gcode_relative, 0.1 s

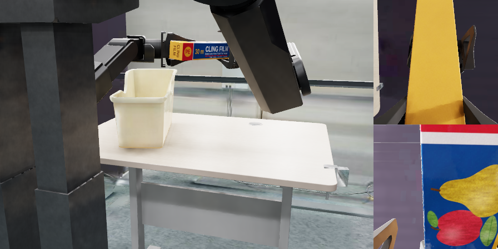R 676 -42 295, 44 90 6, 3 5 -100, 79. L 593 28 284, 38 -92 -2, 0 -2 100, 48. Camera -462 -315 342, 92 31 -25, 32 -95 0

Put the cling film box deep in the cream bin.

T1 G91 G1 X0.7 Y0.1 Z2.0 A0.0 B0.0 C0.0 S79.6
T2 G91 G1 X0.0 Y-0.6 Z-0.1 A0.0 B0.0 C0.0 S3.1
